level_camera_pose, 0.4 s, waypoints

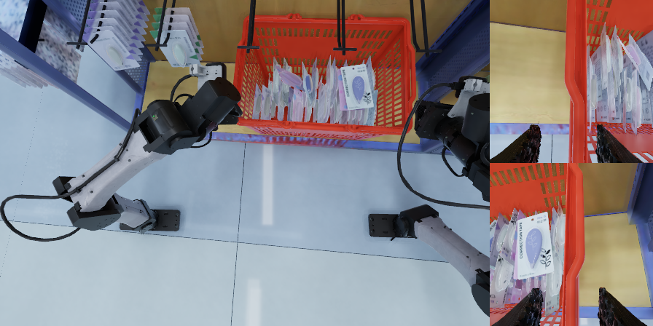R 349 641 256, -7 64 77, 97 22 -9, 39. L -102 654 296, 21 75 63, 98 -20 -9, 40. Camera 978, -9 97 21, 100 9 0
R587660314493564577597522491039 L475664324521575563598480491040

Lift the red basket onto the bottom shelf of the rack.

done
